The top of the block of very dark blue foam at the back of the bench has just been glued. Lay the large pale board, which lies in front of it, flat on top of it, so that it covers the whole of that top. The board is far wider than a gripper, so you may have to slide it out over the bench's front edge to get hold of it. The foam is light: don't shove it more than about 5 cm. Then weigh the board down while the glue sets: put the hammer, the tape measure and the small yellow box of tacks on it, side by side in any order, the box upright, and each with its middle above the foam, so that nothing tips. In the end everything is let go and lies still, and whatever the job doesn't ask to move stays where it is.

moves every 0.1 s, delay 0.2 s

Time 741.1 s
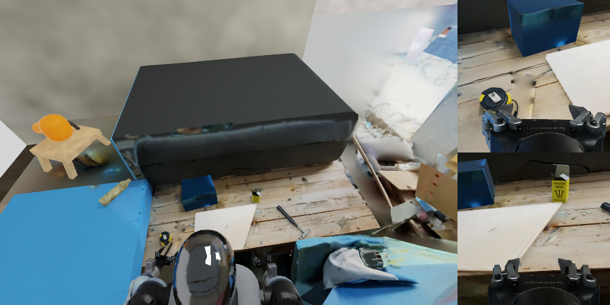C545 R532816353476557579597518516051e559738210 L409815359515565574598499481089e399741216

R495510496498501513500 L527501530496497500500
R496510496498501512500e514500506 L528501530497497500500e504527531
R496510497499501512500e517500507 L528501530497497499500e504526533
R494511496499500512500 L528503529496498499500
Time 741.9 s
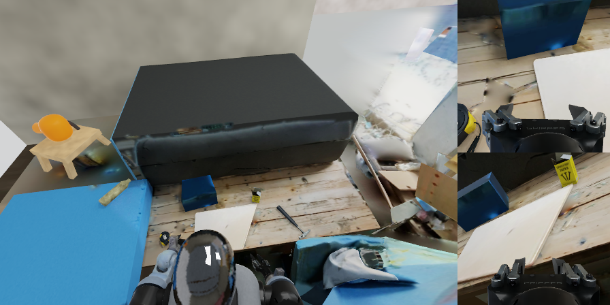C545 R526823350459548577585551513045e566739214 L427818379508575566600496492089e396757242

R494511496499501512500 L526504528495498501500
R493512495498501513500 L526504529495497501500e495507559
R494511496498501513500 L524503530496497501500
R493511497498501513500 L525504529496497501500
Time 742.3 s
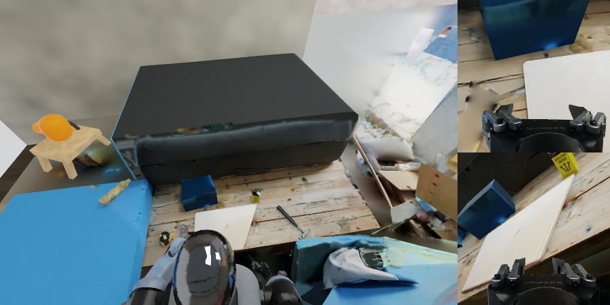C545 R524826349452541578574566511045e566742217 L437820390505580560600496497089e387759265

R492512497498501513500 L526504529495497500500e513506551
R492512496498501513500e504509511 L525504529496497500500e513503550
R492512497498501513500e505509512 L523503530496497501500
R492512497498500512500 L525505528495497501500
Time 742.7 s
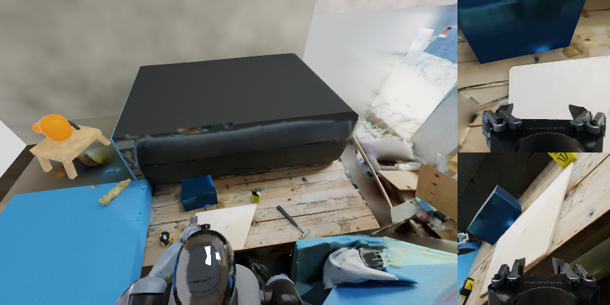C545 R521829348446533578560580508045e566745220 L447822400502583555600497502089e392762285

R492511498498500512500 L525504528495497500500e524500543
R491511499498501513500 L523504528495496500500e523496544
R489511500498501513500 L522504530495496501500
R489512500498501513500 L524505528495496501500
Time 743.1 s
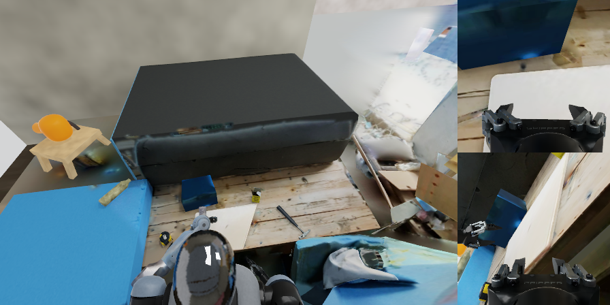C545 R517833347441524577545589506045e565750225 L457825410499588548600497507089e402763301

R488511502498501513500 L523506527495496501500
R487512503498501513500e498514520 L523507527495496500500e522483543
R486511504498501513500e499514521 L522506527495497500500e519478545
R483511507498500512500 L512509530497498502500
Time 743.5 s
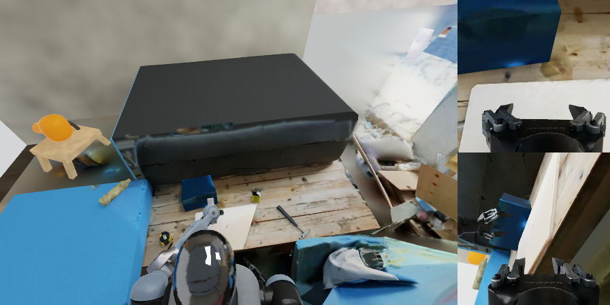C545 R512836348439514578526596504045e562755231 L468827420498591541599497513089e414760316

R482510510498501511500 L511514525497498501500
R483508510499501510500 L506516519497497501500
R487507507499500508500 L504512517498498501500e509480526
R493506505499500504500e503505514 L503507511e500481522
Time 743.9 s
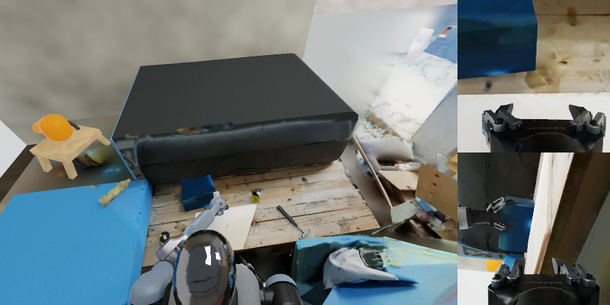C545 R506839351438505578511599502045e560761239 L473832430495593537599499515089e421753328

R494504505499501503500e505504512 L495505510
R493504503499500503500 L495508508
R492503503500500504500 L497509506
R494502503500500504500 L500506505e498486513
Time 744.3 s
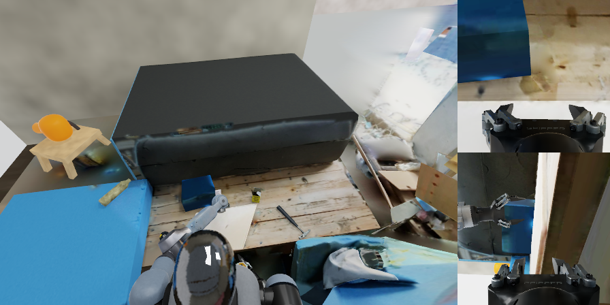C545 R503841354438503579505600500045e559763244 L473835434495593536599499516089e423748335

R495503503499500503500 L500506505e496484515
R495502503500500503500e504503509 L494504509
R494501504e504503511 L494506507
R495502502500499501500 L498505504
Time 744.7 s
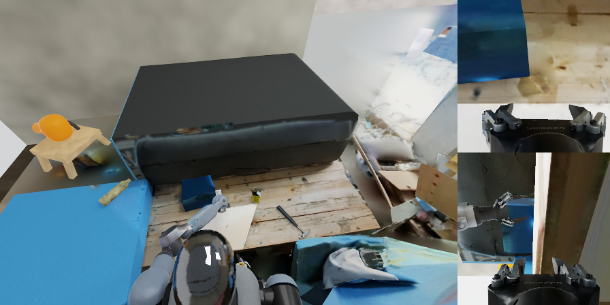C545 R501841355439499579499600501045e558765247 L473838436495593536599499516089e423745338

L500501502e499492507
Le498492506
L498498503
L499499502
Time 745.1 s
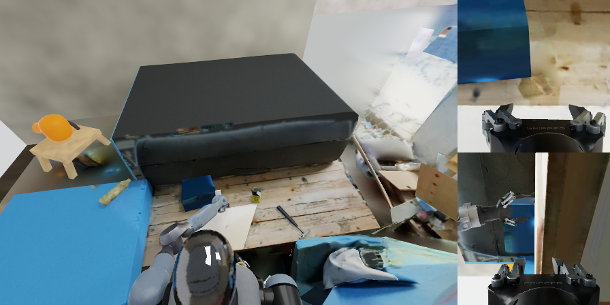C545 R500842356438499579499600501045e558765249 L473839436495593536599499516089e424743340

hold
hold
hold
L500503501500499500500
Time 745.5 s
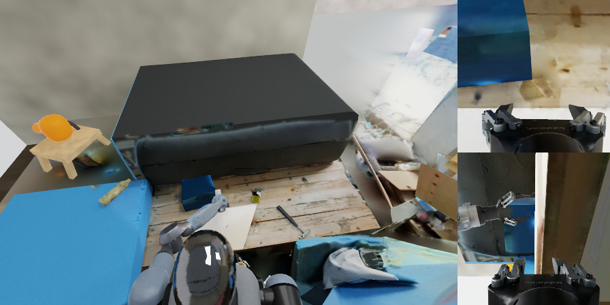C545 R500841356438499579499600501045e558765249 L473839437495593536599499516089e423742340

L499506502
L500506501
L500506501500499500500e503493507
L500506502e504491508
L498504503500499501500
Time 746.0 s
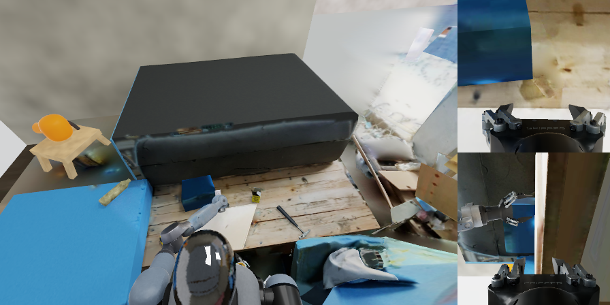C545 R500841356438499579499600501045e558765249 L473841437495593536598498518089e425742341

L499505502
L501507502
L500505502
L499505501
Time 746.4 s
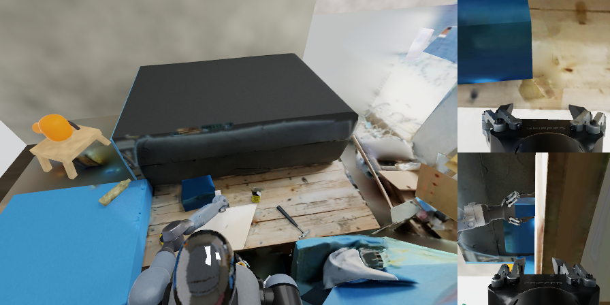C545 R500841356438499579499600501045e558765249 L473844438495593536598499519089e426740342

L500505501e503494505
L500504500e502493506
L499505500
L500507500
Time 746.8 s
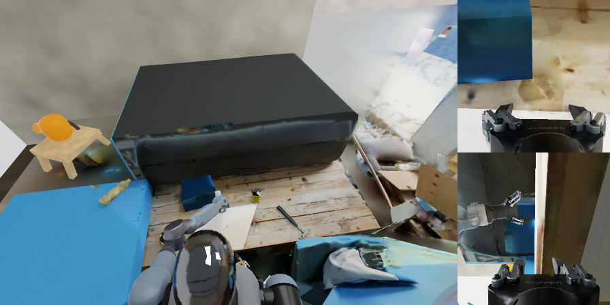C545 R500841356438499579499600501045e558765249 L473845438494593536598499519089e428739343

L500506499
L500500500
L500500500
hold
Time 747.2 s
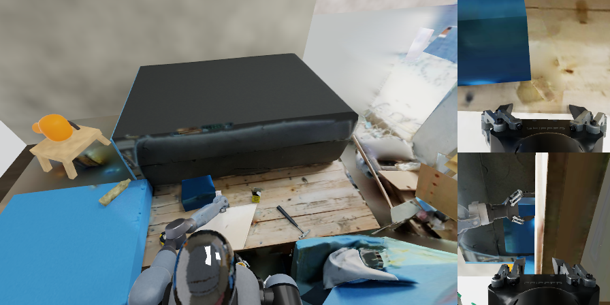C545 R500841356438499579499600501045e558765249 L473846439494593536598499519090e429738344

hold
L501502491
L503503484
L505503473
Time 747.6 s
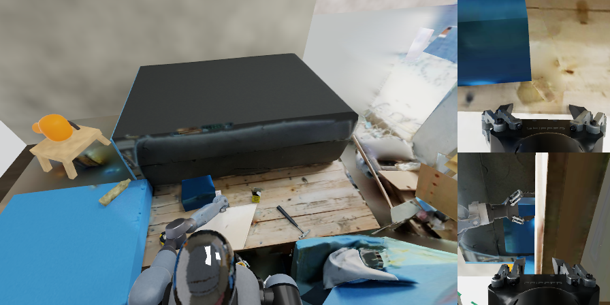C545 R500841356438499579499600501045e558765249 L473846439494593536598499519089e427739343

L508503464
L510504460
L512505461
L510505471
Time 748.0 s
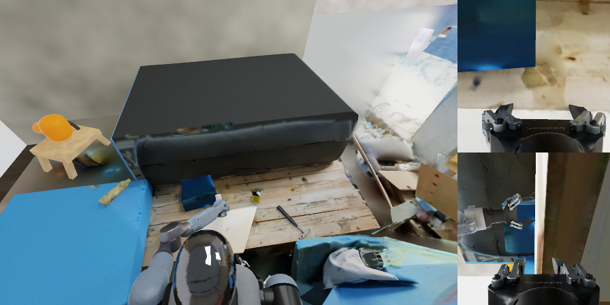C545 R500841356438499579499600501045e558765249 L474845429493593537598500520089e420742340

L507505479
L503496491
L500488498
L492472501505500501500
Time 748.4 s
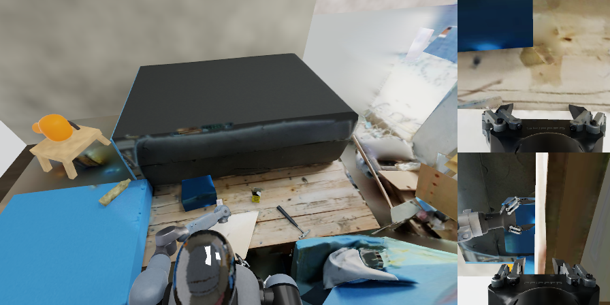C545 R500841356438499579499600501045e558765249 L476845422494593537598499519089e415744337

L484458504511500502500
L481452496514501502500
L483450488516501502500
L492471488509502501500
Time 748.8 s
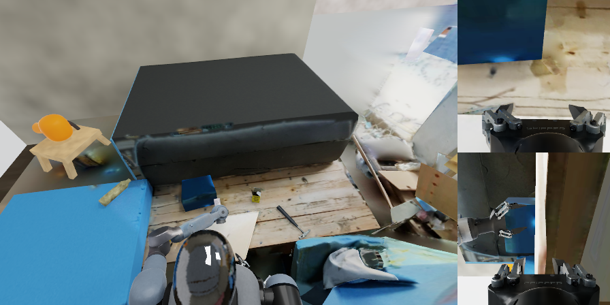C545 R500841356438499579499600501045e558765249 L469830423491587548598500520089e406742335

L503492492
L503500498e501504497
Le501504497
L501501498
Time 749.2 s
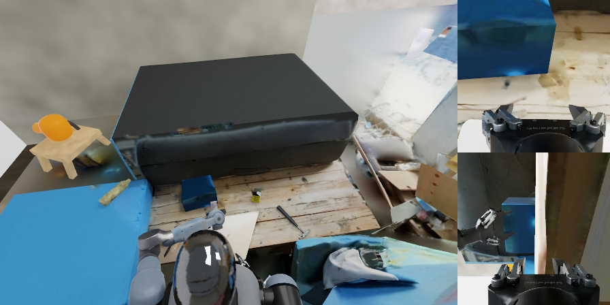C545 R500841356438499579499600501045e558765249 L467823421491583555598499518089e398741332

hold
hold
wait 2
R500500500500500500460 L488497495501499500506
R500500500500500500460 L476494491502498501506
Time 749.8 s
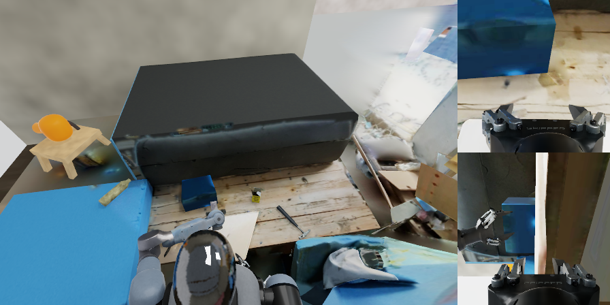C545 R500841356438499579499600501045e558765249 L467823420491583555598499518089e397742331

R500500500500500500467 L466493488503497501505
R500500500500500500486 L467492487503497500500
R500499500500500500491 L466493486502497501500
R500499500500500500491e508499503 L477495491
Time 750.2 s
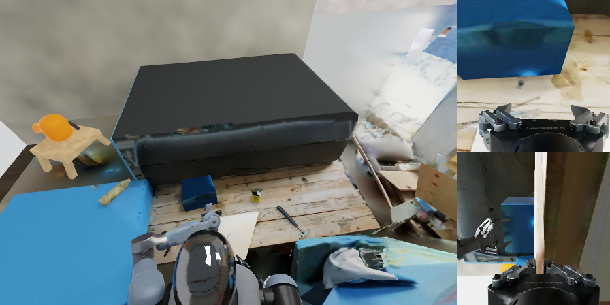C545 R500842355438499579499600500010e559765249 L454820415488581557598499522094e388740326

R500499500500500500491e509499504 L477494491502498500500
L471492489503498500500
L463493486503497501500
L478495491e485498483
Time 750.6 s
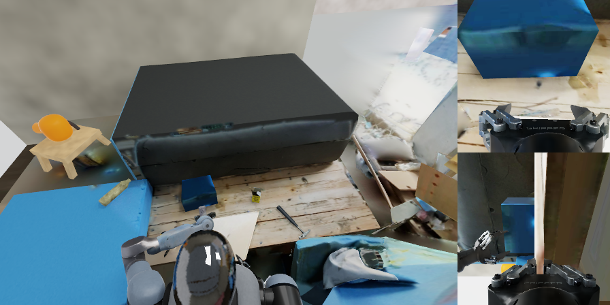C545 R500842355438499579499600500010e560765250 L445818412485579559597500524094e381738321

L479495491502499500500e485498482
L472493488502498500500
R500499501e508499504 L463493486502497501500
Re509499505 L478494491
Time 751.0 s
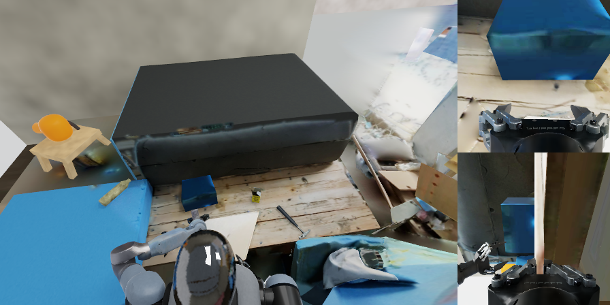C545 R500842355438499579499600500010e561765250 L434816408483578561596500527094e373736314

R499491501 L478495491502498501500
R499485501 L475493490503498501500
R500482501 L471494489502498501500
R500482502 L478495491502498500500
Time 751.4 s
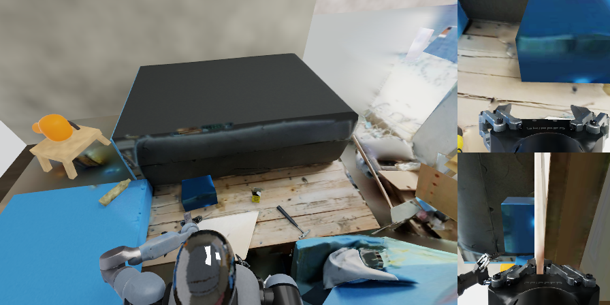C545 R499840355438501578500600499010e564764249 L423813404480575563595500530094e366732308

R500484503 L486497495
R500482504502501503491 L489498496
R500480505502501503491 L489497496501499500500
R500480505 L488497496e495498490
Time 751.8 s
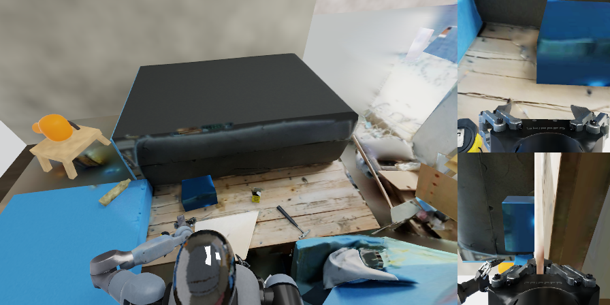C545 R500837355438502578501600498010e566762246 L417812401479574563595500531094e362728303

R499481504 L491498497e496500491
R499483504 L491498497501499501500
R499483504 L492498497
R500483504 L492499497
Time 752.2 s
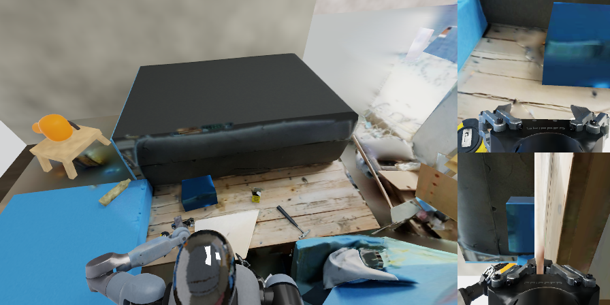C545 R500833355438501578501600499010e567761244 L413811400478574564595500533094e360727300

R500483504 L491498498
R499487504 L495498499
R499489504 L498499500
R499491503e506499503
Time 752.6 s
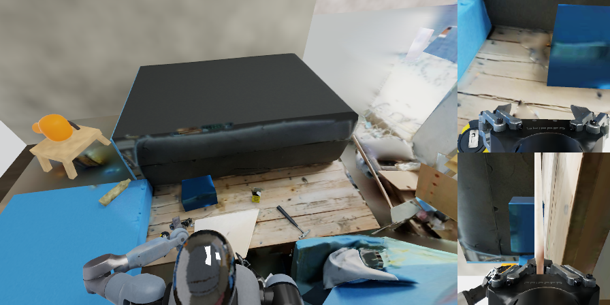C545 R500831355438501578501600499010e568760243 L411810399477573564594500533094e359726299

R499491503
R498491503
R498490504
R499492503
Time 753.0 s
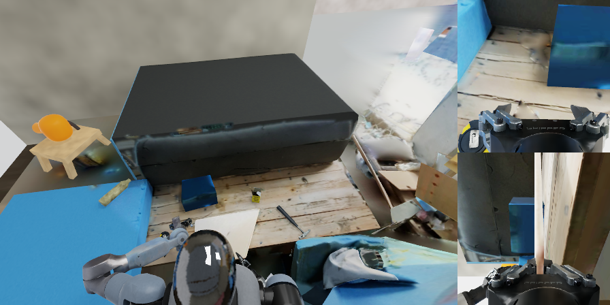C545 R500831355438501579500600499010e569759243 L411810399477573564594500533095e359726299

R499495502
R500498501
hold
hold
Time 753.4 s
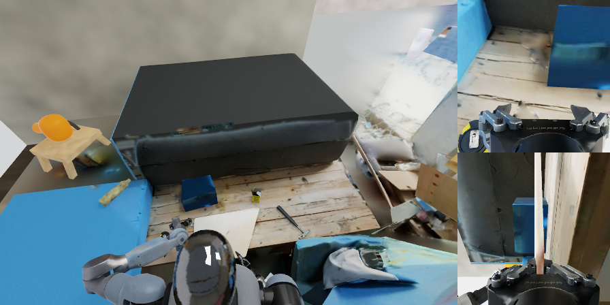C545 R499829356438499579499600500010e569759243 L411810399477573564594500533095e359726299

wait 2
R500487502 L491502490501499500500
R499476505 L482503481502498500500
R499467507 L476505473
R499465507 L478506471501499501500
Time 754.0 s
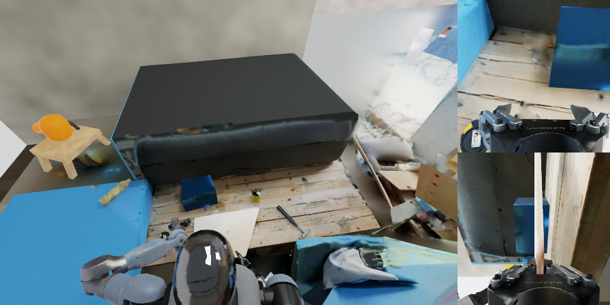C545 R499825357438499579499600500010e571758242 L407810396476572565594499535095e357724296

R499465506 L476505471
R498476504 L486505479500500500500
R497476507 L487503484501499501500e495494486
R497472510 L489503483e496495486
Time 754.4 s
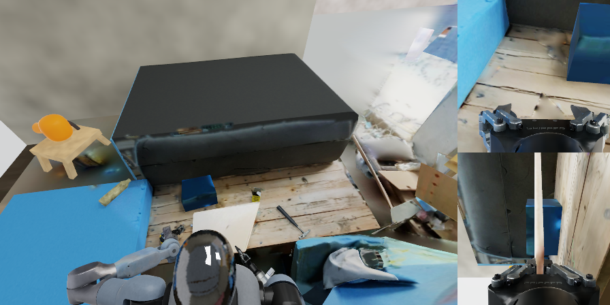C545 R499812360438498579498600501010e575754238 L398812386475571566593500536095e352718288

R497465512e501493490 L486505480501499500500
R491469519e495502497 L488504484
R486478525 L492505486500499501500
R485483528 L494504487
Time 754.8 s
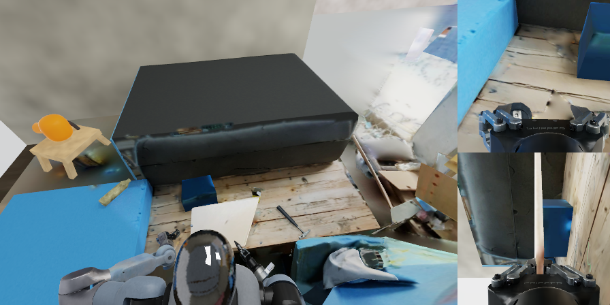C545 R496801366438499579499600500010e575754237 L392813380473569567593499538095e350714283

R484487530 L496505487500499500500
R481494532 L496505487
R481499532 L497506487501500500500
R482503531 L497506487
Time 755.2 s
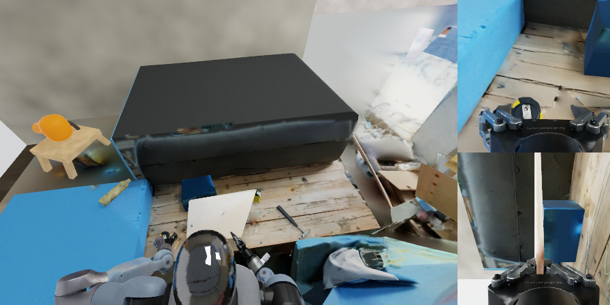C545 R490796377438498579498600501010e571758242 L390815375472569567592499539095e349713281

R481503531 L498507486500499501500
R480503531499499500491 L499507487
R480502531 L501508487501499500500
R480503532 L502508487
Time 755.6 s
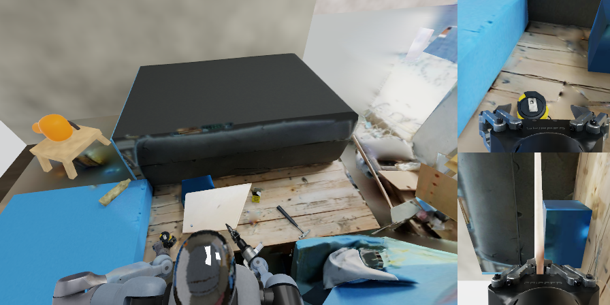C545 R483796389438498578498600500010e565764252 L389817371471567568592500540095e349712280

R480503531 L501509487
R479503531e490508533 L501510489501499501500
R478504530e492507536 L501511489
R478503530 L501512488
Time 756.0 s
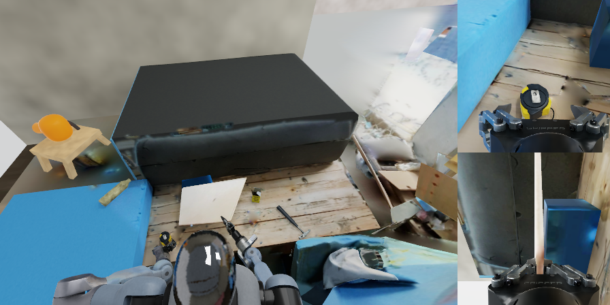C545 R475796401438498578498600500010e559769264 L389819367470566569591499541095e350714279

R478503530 L498512494500499500500
R478503531 L498513499e505513495
R478504531499499499491e491501538 L498513501501499500500e505514495
R479505529e494499539 L496511503
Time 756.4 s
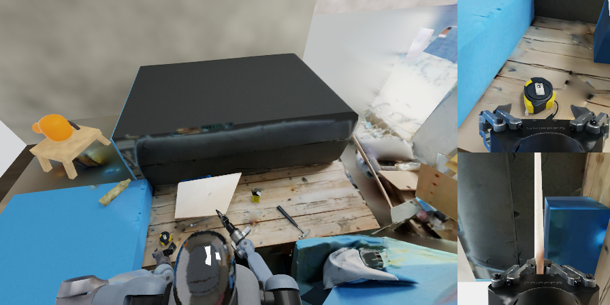C545 R466796413438498578498600500010e554771277 L389824364469566569591498542095e351717279

R481505526 L497509505
R484506522 L497507507
R487504518 L498505507
R491503513e502496522 L499503505
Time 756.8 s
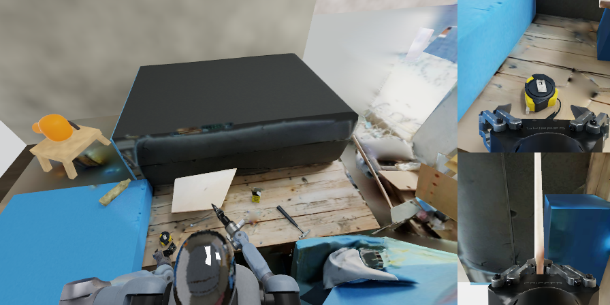C545 R458797423437500578499600499010e551771289 L387827366469565569590498543095e352719278

R495506508e507495520 L500503504
R497509504 L500503504
R498511502 L500502505
R498510503 L500502504e503507496
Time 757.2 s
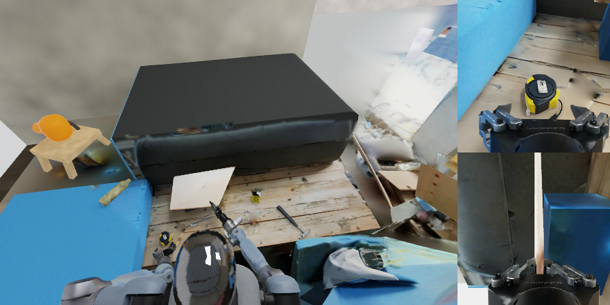C545 R456799427437499577499600500011e550770296 L387829367469565569590498543095e352721278

R497507503e503496512 L501502504e503507496
R497506503e505496514 L500503501
R499508503 L500503502
R500507503 L501502501
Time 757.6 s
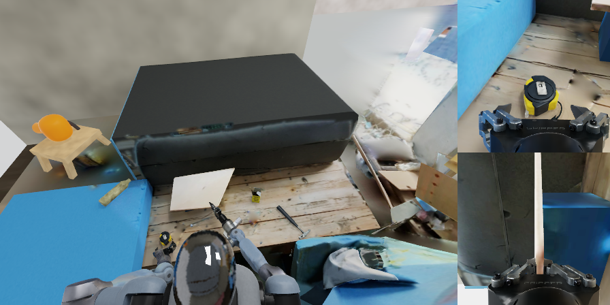C545 R455802427437499578498600499011e550769298 L386829368468565569590498543095e353722277

R500505502 L501501501
R500504501 L501501501
R500504501
R500504501
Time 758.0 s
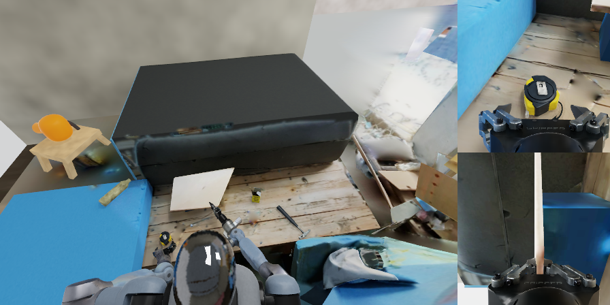C545 R455803428437499578498600500010e550768300 L386830368468565569590498543095e353722277

R500504501
R501503500
R501503500
R501503500
R501502500
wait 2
R501501500500500500533 L497507508500499501500
R501501500500500500533 L493515517
R501502499500500500527 L489519523
R500505498500500499509e508497506 L485520525501498501500
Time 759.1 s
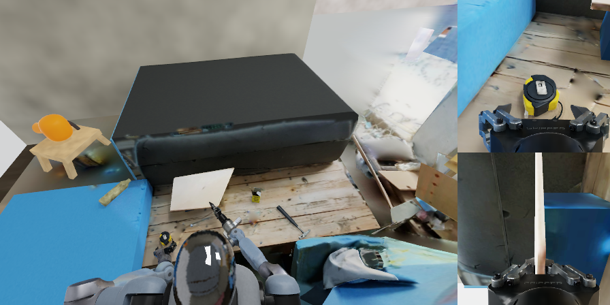C545 R455802428437498578498600500033e551768301 L386833372468565569590499543095e354725278

R508505488500499498500e520497498 L488517520
R517504478500498496500 L491513515
R525504474500498495500 L494506507500499501460
R524501472501498495500 L497501503500499501460
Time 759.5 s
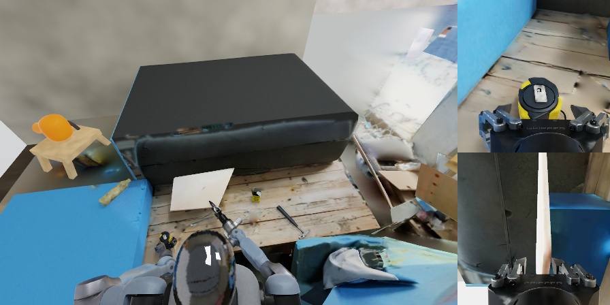C545 R459803425436499577500600501042e556767299 L382840380467565569590499544095e357730281

R525501473501498494500 L499500500500500500460
R515501482500498497500 L499500500500500500460
R519501491502497493500 L499500500500500500460
R528502495503495489500 L498500500500500500460
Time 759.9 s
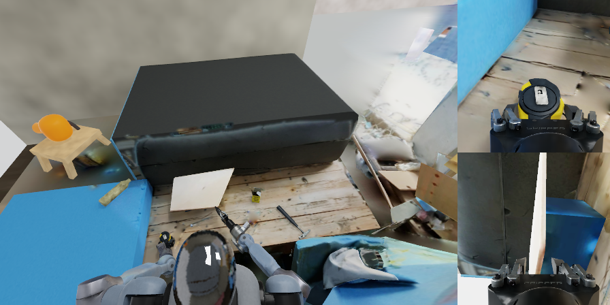C545 R468804416434503575508600502042e569765293 L382840380466564569590499544072e358731282

R531504498502496489500
R529502499502496489500
R530501499503494487500
R530502501503496489500 L499501500
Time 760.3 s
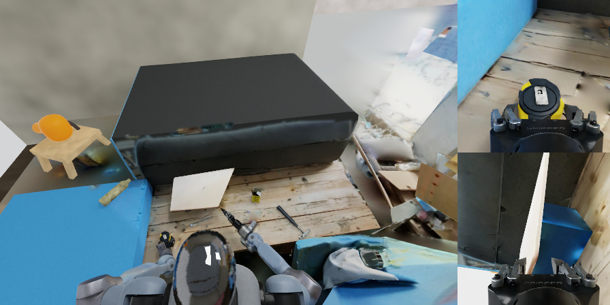C545 R478804414430511571522597507042e579760292 L381840381467564569590499544072e358731281

R528502500502496490500e519488498 L499493500
R529504496502495489500e520486496 L500485500
R539504499503497489500 L501479501
R538505497502497490500 L504472503
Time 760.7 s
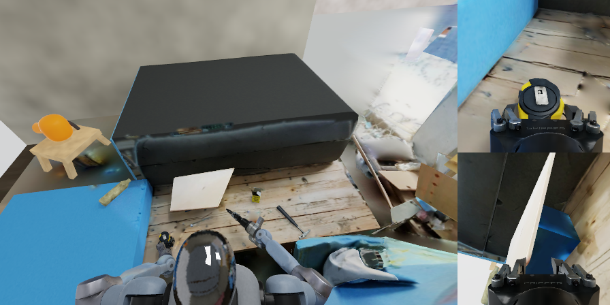C545 R491805414428520567538592513042e588754293 L380838380466565568589500545072e357729281

R535504496502496491500 L504466505e492485493
R537504496502496490500 L505463506e491484493
R523503497501498494500 L504476504
R523503496501498495500 L505477505
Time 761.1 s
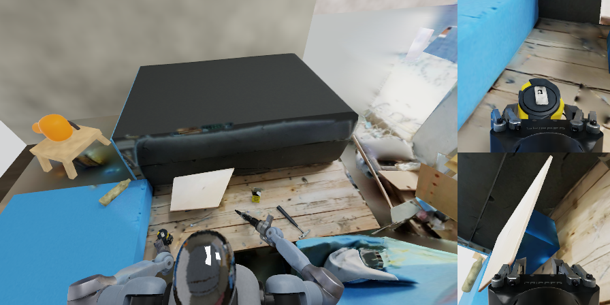C545 R506807413428529564550584518042e597747292 L381826381466564569589500545072e354724280

R528504494502497493500 L505472507500501500490
R539507495502497491500e515485494 L506463512
R524504497501498495500e507493495 L505475508
R525505496501499495500 L506475509501502499490
